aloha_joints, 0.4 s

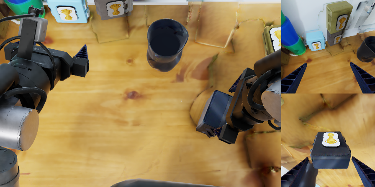R joints -32 -42 20 -113 -56 100 62, 341 -173 123, 5 14 -99, -95 31 0, 103. L joints -9 8 7 -137 14 84 92, 439 209 222, 79 -14 -59, -15 -99 3, 103. Camera 144 13 926, 27 2 -96, 8 -100 0
[-0.154, 0.135, 0.116, -2.390, 0.250, 1.469, 1.601, 1.00, -0.556, -0.727, 0.341, -1.973, -0.974, 1.754, 1.083, 1.00]

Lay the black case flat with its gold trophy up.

[-0.154, 0.135, 0.116, -2.390, 0.250, 1.469, 1.601, 1.00, -0.567, -0.768, 0.408, -1.947, -0.990, 1.685, 1.094, 0.61]
